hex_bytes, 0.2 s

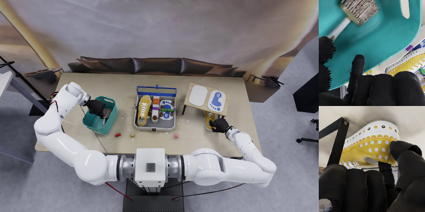R 388 1225 512, -48 88 3, 6 6 -100, 5, tips -33 -142 189, -15 -147 186, -42 -128 96, -29 -131 86, -8 -124 83. L -401 1110 573, -26 97 1, 96 26 -7, 38, tips -22 128 202, -13 171 188, -28 134 93, -16 135 89, 2 128 78. Camera 1279, 1 87 49, 100 -1 0

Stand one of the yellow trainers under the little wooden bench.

7FB7FE7FC800800800FFF800800800800800800800800800800800800800800800800800800800800800970800800800800800800800800800800800800800800800
